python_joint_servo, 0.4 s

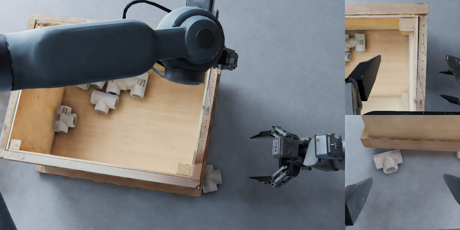R joints -65 51 2 84 -3 5 -58, 306 -116 114, 4 72 -69, 100 -6 0, 89. L joints 151 63 -99 -101 -155 16 -58, 465 0 332, 23 -13 -96, -16 -98 10, 80. Camera 131 63 1330, 22 0 -98, 0 -100 0
right.servo_j([-1.128, 0.890, 0.040, 1.458, -0.058, 0.083, -1.014])
right.gripper.move(0.089)
left.servo_j([2.639, 1.097, -1.730, -1.770, -2.697, 0.273, -1.013])
left.gripper.move(0.080)

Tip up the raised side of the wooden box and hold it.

right.gripper.move(0.088)
left.servo_j([2.696, 1.143, -1.715, -1.721, -2.661, 0.239, -0.992])
left.gripper.move(0.055)
